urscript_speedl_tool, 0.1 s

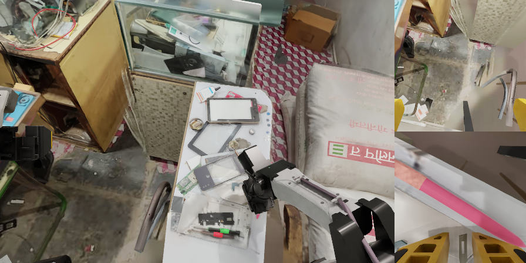R 184 826 179, 0 100 0, 31 0 -95, 18. L -362 507 235, 0 87 49, 100 0 -1, 94. Camera 839, 1 89 45, 100 -2 0

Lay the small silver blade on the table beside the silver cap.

speedl(in_tool([0.000, 0.000, 0.000, 0.00, 0.00, 0.00]), a=5) # right
rq_move(219) # right
speedl(in_tool([0.000, 0.000, 0.000, 0.00, 0.00, 0.00]), a=5) # left
rq_move(0) # left
